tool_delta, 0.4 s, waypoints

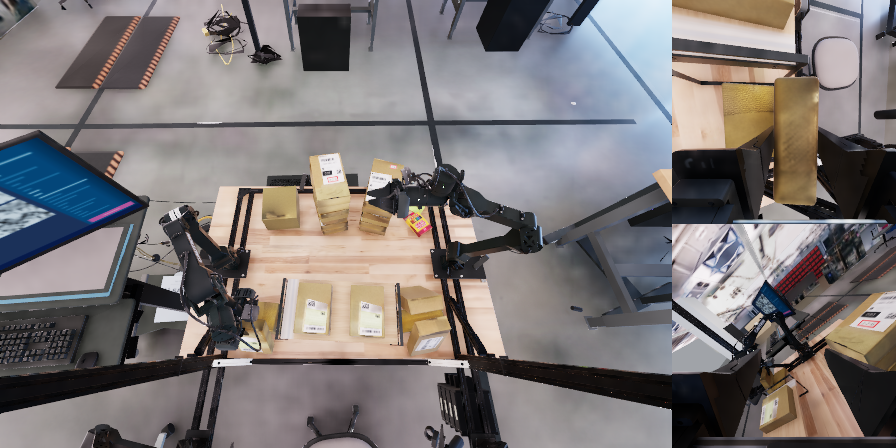R 99 604 370, -99 10 5, 10 64 76, 74. L -285 846 44, 22 93 -31, -8 -30 -95, 41. Camera 1051, -1 90 43, 100 1 0

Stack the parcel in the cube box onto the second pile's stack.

R500500500500500500501 L548525435457513519482
